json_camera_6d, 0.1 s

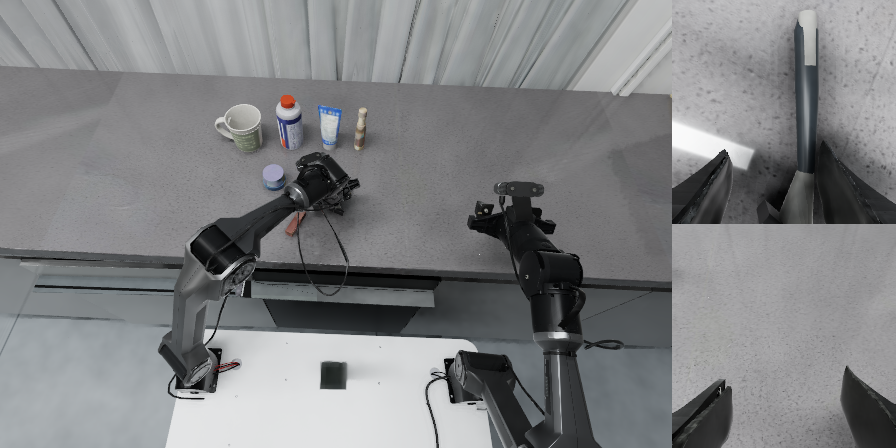R 314 -31 710, 6 -45 89, 100 6 -4, 59. L -18 -63 919, -3 14 99, 94 -34 8, 45. Camera 795, 2 -48 -88
{"right": {"position": [0.314, -0.031, 0.710], "rotation": [0.038, -0.892, -0.450, 0.998, 0.060, -0.036], "gripper": 0.059}, "left": {"position": [-0.018, -0.063, 0.919], "rotation": [-0.346, -0.930, 0.123, 0.938, -0.338, 0.080], "gripper": 0.045}}

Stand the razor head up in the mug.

{"right": {"position": [0.311, -0.033, 0.731], "rotation": [0.057, -0.917, -0.394, 0.998, 0.066, -0.009], "gripper": 0.060}, "left": {"position": [-0.014, -0.068, 0.918], "rotation": [-0.337, -0.936, 0.106, 0.941, -0.332, 0.058], "gripper": 0.045}}
